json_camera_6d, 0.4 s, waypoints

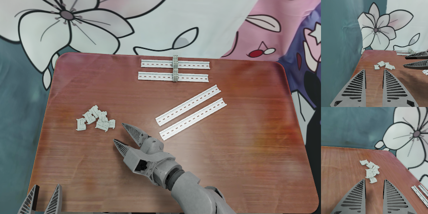R -127 88 631, -66 -36 66, 45 -89 -3, 51. L -301 222 507, -4 -77 64, 100 -1 4, 50. Camera 724, 5 -32 -95
{"right": {"position": [-0.127, 0.088, 0.631], "rotation": [-0.599, -0.280, -0.750, 0.453, -0.891, -0.029], "gripper": 0.051}, "left": {"position": [-0.301, 0.222, 0.507], "rotation": [0.022, -0.639, -0.769, 0.999, -0.014, 0.040], "gripper": 0.050}}

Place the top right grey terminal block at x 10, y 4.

{"right": {"position": [-0.201, 0.073, 0.666], "rotation": [-0.630, -0.198, -0.751, 0.355, -0.933, -0.052], "gripper": 0.051}, "left": {"position": [-0.311, 0.233, 0.504], "rotation": [0.038, -0.637, -0.770, 0.998, -0.017, 0.064], "gripper": 0.051}}
